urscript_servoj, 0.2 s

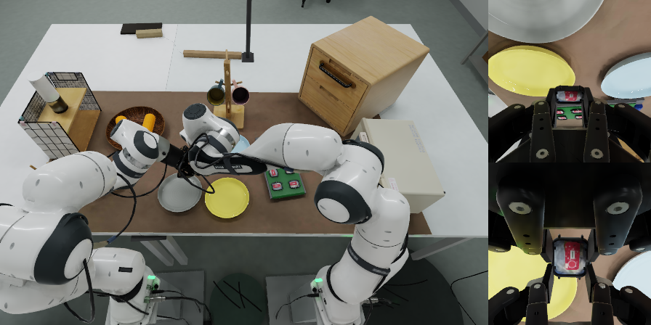R joints 31 20 21 -101 -11 120 -32, 392 120 113, -1 -1 -100, 100 3 -1, 37. L joints -6 -17 -13 -151 -60 129 -66, 392 152 118, 2 -65 -76, 100 3 0, 37. Camera -156 -12 1037, 53 -2 -85, -1 -100 2
servoj([0.5453, 0.3478, 0.3682, -1.7658, -0.1904, 2.0860, -0.5564]) # right
rq_move(147) # right
servoj([-0.0981, -0.2943, -0.2268, -2.6310, -1.0503, 2.2545, -1.1435]) # left
rq_move(148) # left

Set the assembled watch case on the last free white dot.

servoj([0.5428, 0.3456, 0.3693, -1.7694, -0.1899, 2.0885, -0.5492]) # right
rq_move(255) # right
servoj([-0.0962, -0.2928, -0.2264, -2.6288, -1.0451, 2.2457, -1.1516]) # left
rq_move(114) # left
